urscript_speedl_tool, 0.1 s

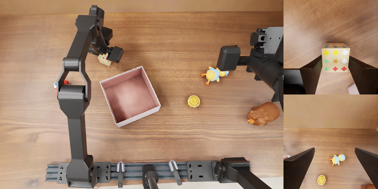R 292 462 287, -2 61 79, 100 0 2, 86. L -167 747 423, 4 100 7, 92 0 -39, 45. Camera 787, 0 95 31, 100 0 0

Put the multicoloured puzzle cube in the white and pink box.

speedl(in_tool([0.000, 0.000, 0.000, 0.00, 0.00, 0.00]), a=5) # right
rq_move(0) # right
speedl(in_tool([0.003, 0.002, -0.091, 0.00, 0.00, 0.00]), a=5) # left
rq_move(163) # left
